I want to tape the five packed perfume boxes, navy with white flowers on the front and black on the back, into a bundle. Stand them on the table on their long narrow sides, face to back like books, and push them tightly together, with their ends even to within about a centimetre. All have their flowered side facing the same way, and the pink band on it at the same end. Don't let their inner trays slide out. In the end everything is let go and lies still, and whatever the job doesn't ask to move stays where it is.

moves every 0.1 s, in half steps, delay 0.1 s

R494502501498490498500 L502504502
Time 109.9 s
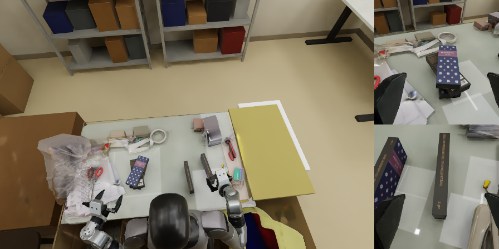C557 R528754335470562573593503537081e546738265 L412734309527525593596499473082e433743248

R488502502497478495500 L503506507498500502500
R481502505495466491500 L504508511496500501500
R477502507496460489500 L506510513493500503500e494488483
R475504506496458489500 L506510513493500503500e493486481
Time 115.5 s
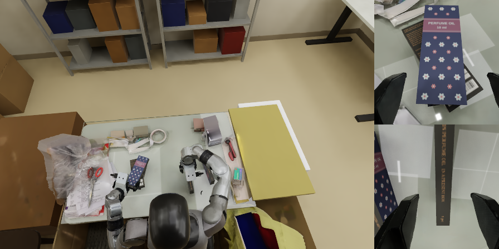C557 R496759341502600493402500480053e529704322 L424757332525563574595499469082e423741261

hold
hold
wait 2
R500524498500500500495
R501550496500500500495
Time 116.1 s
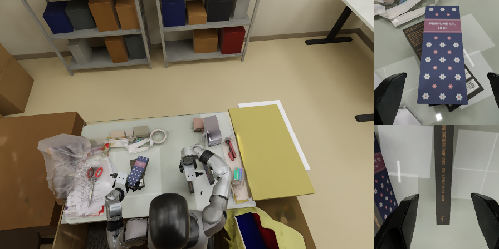C557 R495759340501600492402499480052e529704322 L424757332524563574595500469082e423741261

R505564497500500498493
R504560499
R506548499503500496495
R506540499
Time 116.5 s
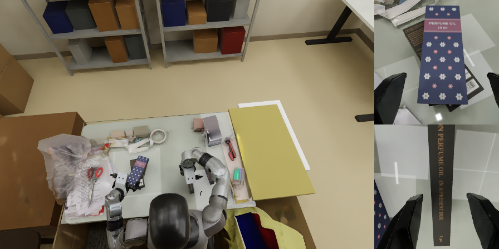C557 R495768340500600492402498481044e528709322 L424757332524563574595500469082e423741261

R504526499501498496495
R504520499
R506512499501498496471
R505508497500498498472
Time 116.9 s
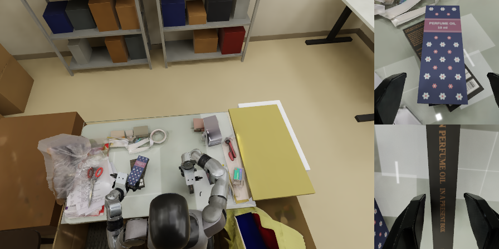C557 R495772340500600493402499481033e527711321 L424757332524563574595500469082e423741261

R505508497498498498485
R505506497498498498488
R505506497498500498488
R503506494500500498488
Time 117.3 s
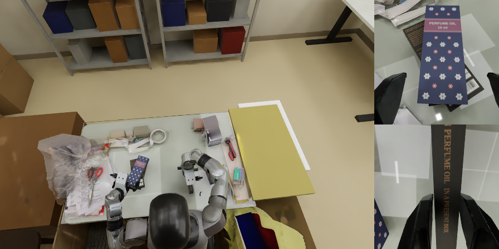C557 R495772340500600493402499480023e527711321 L424757332524563574595500469082e423741261

R500486498500512498490
R498466502498522498490
R485460506498536502490
R472462514499542504490
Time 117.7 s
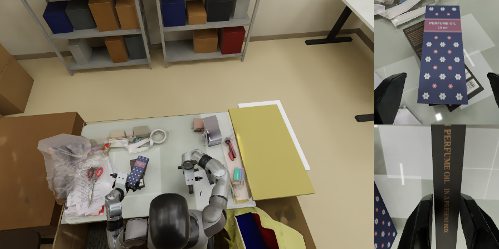C557 R496770340502600493401502488023e528710321 L424757332524563574595500469082e423741261

R469472520499546504490
R468478522500548502490
R467482521501548504490
R468484524502550502490
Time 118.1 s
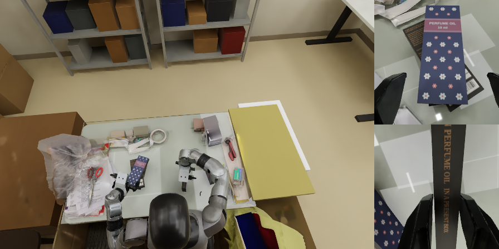C557 R491766342500600492401501515023e526709322 L424757332524563574595500469082e423741261

R470484522502548502490
R469484520501548504490e481484505
R473486520501548504490e483484506
R473490516500548502490
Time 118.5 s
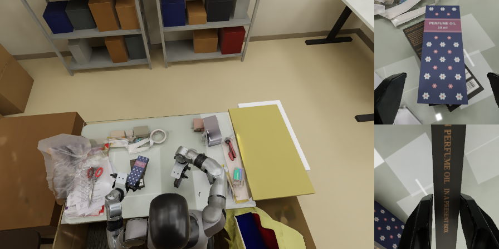C557 R487765346498600493410501543023e524709322 L424757332524563574595500469082e423741261

R476494515500548502490
R477490517502550500490
R477490517502550502490
R477490517502548502490
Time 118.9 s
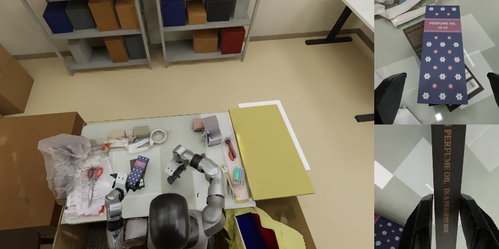C557 R483765347496600494425502566023e520709323 L424757332524563574595500469082e423741261

R479490517502548502490
R479490517502548502490
R480490515502550502490
R482492515502550502490
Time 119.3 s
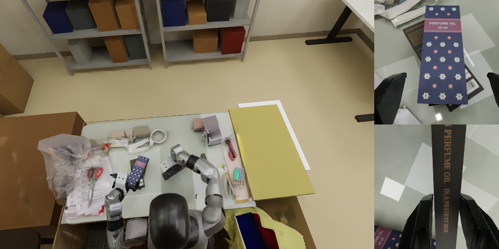C557 R480765349495600495446502584023e516710322 L424757332524563574595500469082e423741261

R485492516504550503490
R487492516504548503490
R490494515502548502490
R490494513502548502490
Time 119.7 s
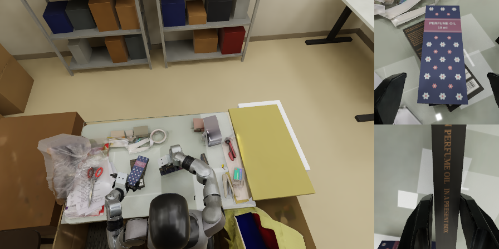C557 R478766351494600497473501596023e512711322 L424757332524563574595500469082e423741261

R495494509502532500490
R497492508502516500490
R497492506
R495490505
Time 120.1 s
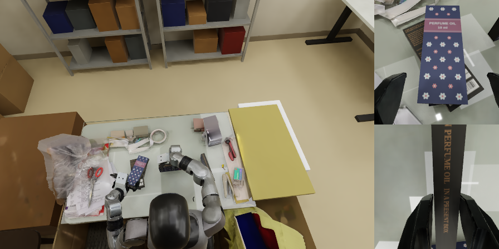C557 R477766352493600498490501600023e509711321 L424757332524563574595500469082e423741261

R495490505
R495492505
R495494503
R498496502
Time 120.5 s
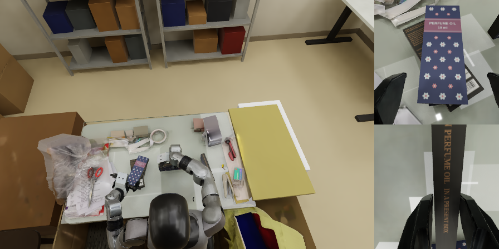C557 R477765353493600499491501600023e509711321 L424757332524563574595500469082e423741261

hold
hold
hold
hold
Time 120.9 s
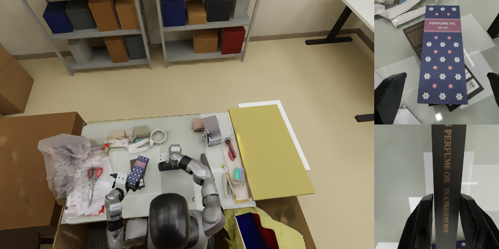C557 R477765353493600499491500600023e508711321 L424757332524563574595500469082e423741261

R500512500
R500526500
R502534500
R502534500
R502526500
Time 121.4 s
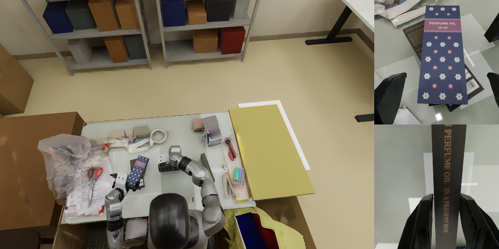C557 R476769353492600499490501600023e507712320 L424757332524563574595500469082e423741261

R504522501
R504514499
R504508499
R502506498500498498514
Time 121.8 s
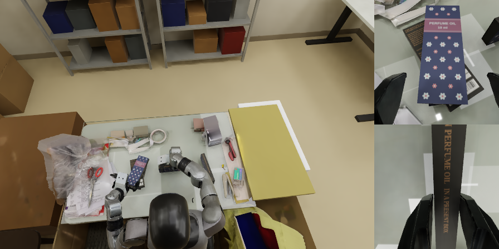C557 R476771353492600499491501600023e506713320 L424757332524563574595500469082e423741261

R502504498500500498508
R504504499
R504504499
R502504498
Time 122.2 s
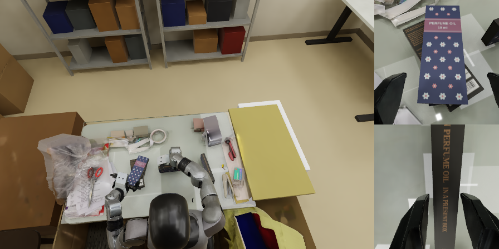C557 R476771353492600499490500600031e506714320 L424757332524563574595500469082e423741261

R504504501
R502504500
R506472499
R510442499
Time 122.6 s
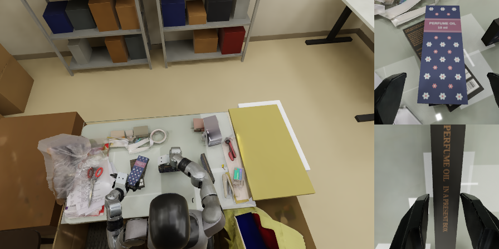C557 R477772353493600499491500600031e507713320 L424757332524563574595500469082e423741261

R527426492489508506500
R541428482480518513500
R548444475473526520500
R545456472472528524500
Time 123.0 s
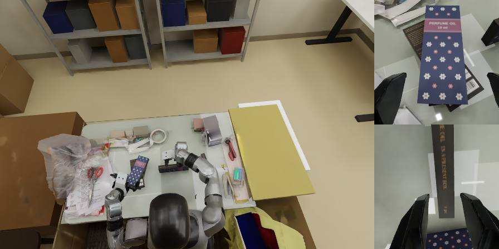C557 R485761353490599494499506600031e517709322 L424757332524563574595500469082e423741261

R543470470478530529506
R547476473483534530506
R542480474491534531506
R540480478498534530500e584506464
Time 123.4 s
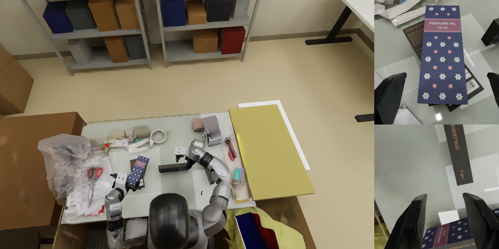C557 R496757348475596486518519596037e532709320 L424757332524563574595500469082e423741261

R540484478506534529500e584512454
R538486477512534528500
R533490479518534527505
R535484485523536524505
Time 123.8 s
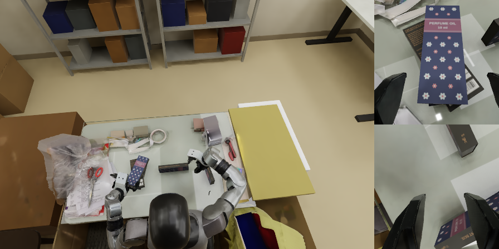C557 R506758344460591495537521591040e546712311 L424757332524563574595500469082e423741261

R536484491525538520505
R535482495526540516500
R535484499527540512500
R534484501527542508500
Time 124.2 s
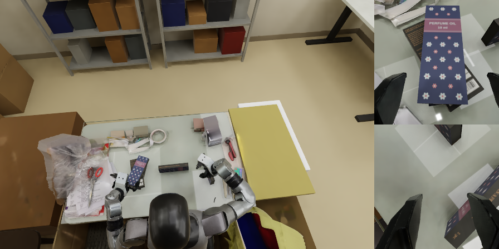C557 R514759340453587516556515582045e554720298 L424757332524563574595500469082e423741261

R532488501523542505500
R533490499522544503500
R533494499518544501505
R531498496514544498505e485532463
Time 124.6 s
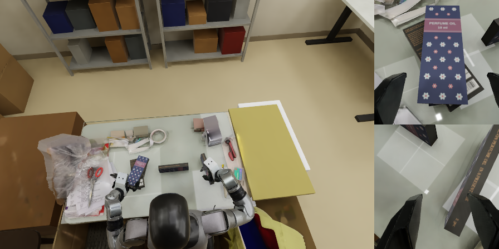C557 R518759339457582538574509566046e554729288 L424757332524563574595500469082e423741261

R524496500509530495500e499510478
R513498492504524499500
R511504492504526501500
R514506490504528501500
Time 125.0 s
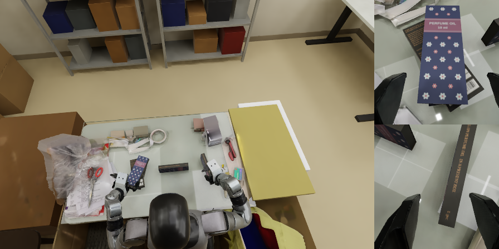C557 R522758339468580551587503550050e552733284 L424757332524563574595500469082e423741261

R514506490504528499500
R514504488504528499500
R512506488504526499500
R507504491502516500500
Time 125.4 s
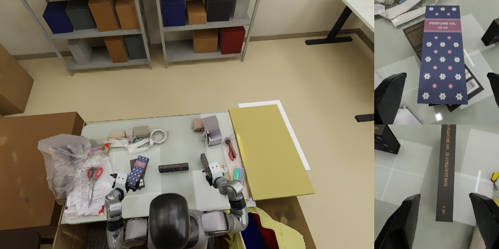C557 R525759339479578559594500533050e549736281 L424757332524563574595500469082e423741261

R503500494500506500500e508496489
R501500494e511492492
R497502492
R495502493
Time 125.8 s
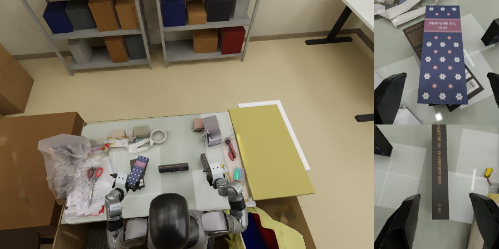C557 R526759338483577561596498528050e549737279 L424757332524563574595500469082e423741261

R495504491
R499502494
hold
hold
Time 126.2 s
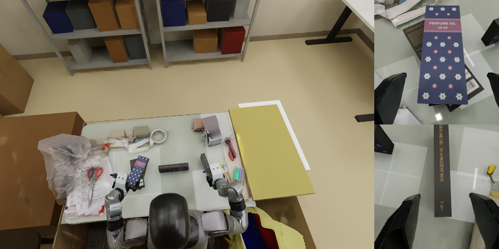C557 R526760338482578560596500529050e549737279 L424757332524563574595500469082e423741261

hold
hold
hold
R496522516492500497500
R491544531484500496500
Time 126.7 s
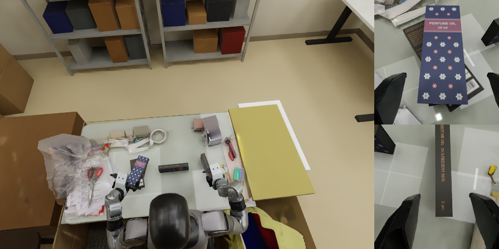C557 R525760338482578560596500529050e549737279 L424757332524563574595500469082e423741261

R493556535487502494494
R494558527490502497494e510488516
R495544523498502498493e515486506
R497534522
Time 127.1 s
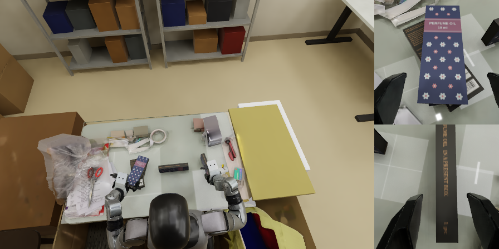C557 R524768343483582555596500529044e548736284 L424757332524563574595500469082e423741261

R494520515502500500495
R498510512
R501504508502500498471
R503500508500500498472
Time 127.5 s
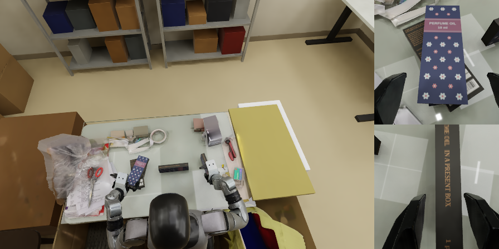C557 R523772345483582555596500529032e549735284 L424757332524563574595500469082e423741261

R501498506500500498485
R501500504500500498488
R502500502502500498488
R502500502500500500488
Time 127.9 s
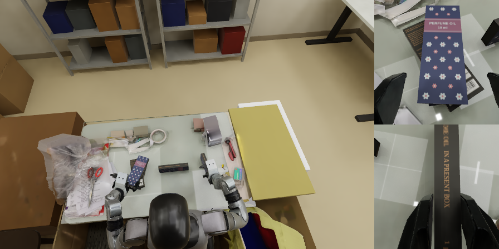C557 R523772345483582555596500529023e549735285 L424757332524563574595500469082e423741261

R498470502500490500490
R496442501500480500490
R480426499502466500490
R466430495500460502490e533442535
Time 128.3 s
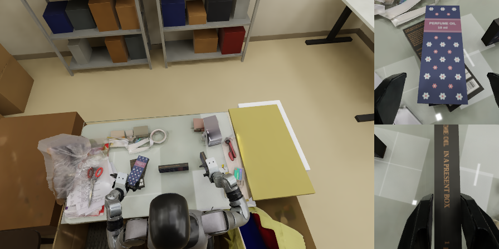C557 R523766346480582554593499536023e551732288 L424757332524563574595500469082e423741261

R455442491500456502490e531438535
R449454486497456504490
R442464485497454506490
R447468488497456504490
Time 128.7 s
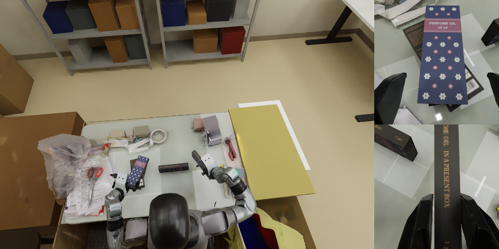C557 R516755345467582547581499559023e556722294 L424757332524563574595500469082e423741261

R453476491498456500490e506454529
R455482491500456500490e504454529
R454488493500456500490
R449492492500456502490
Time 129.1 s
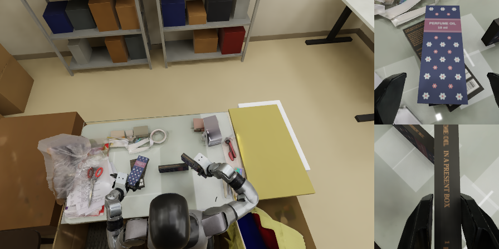C557 R507751343455582535561500579023e556715300 L424757332524563574595500469082e423741261

R452496495502458500490
R456500498502458500490
R456504498502458500490
R454504499502458502490
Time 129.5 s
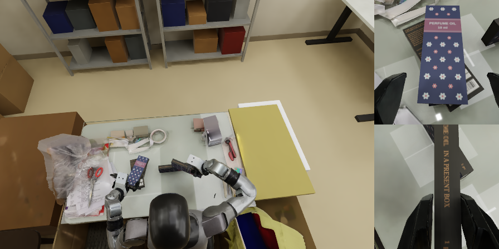C557 R498750341447582521537500593023e553712305 L424757332524563574595500469082e423741261

R452510499502458502490
R451512503502456500490
R454524507504458501490
R460532512504464501490
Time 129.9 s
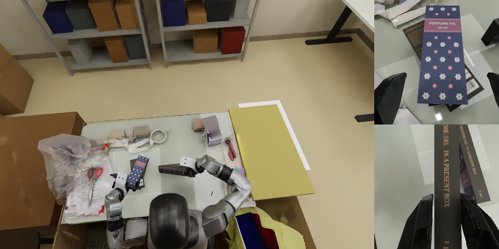C557 R489753339443582505511502599023e549711310 L424757332524563574595500469082e423741261

R472528514504474501490
R481522519504484501490
R487520520504490501490
R487518518504492501490
